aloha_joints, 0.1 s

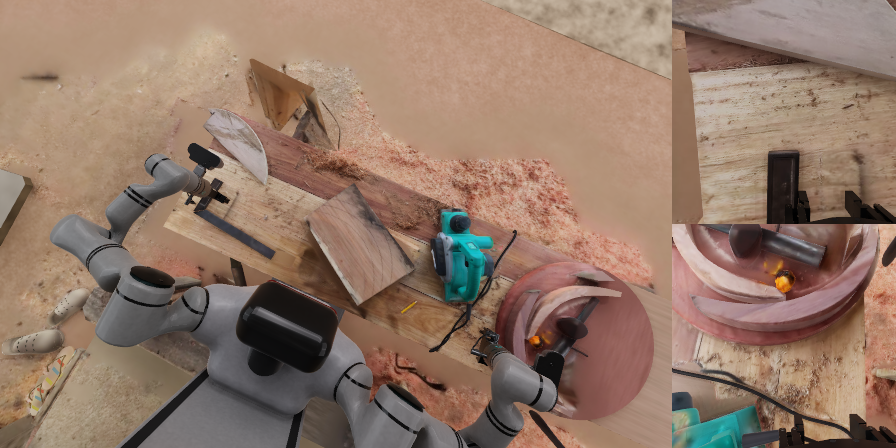R joints -12 74 -65 -117 -126 -114 260, 148 -509 162, 3 -24 -97, -99 -14 0, 49. L joints -3 -76 105 94 122 82 -188, 213 402 24, 0 0 -100, -10 -99 0, 42. Camera 213 -33 1004, 8 4 -100, 42 -91 0
[-0.047, -1.327, 1.826, 1.646, 2.125, 1.425, -3.282, 0.65, -0.202, 1.293, -1.127, -2.036, -2.191, -1.986, 4.533, 0.76]

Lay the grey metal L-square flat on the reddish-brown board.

[-0.045, -1.305, 1.808, 1.670, 2.104, 1.446, -3.292, 0.68, -0.202, 1.293, -1.127, -2.036, -2.191, -1.987, 4.533, 0.78]
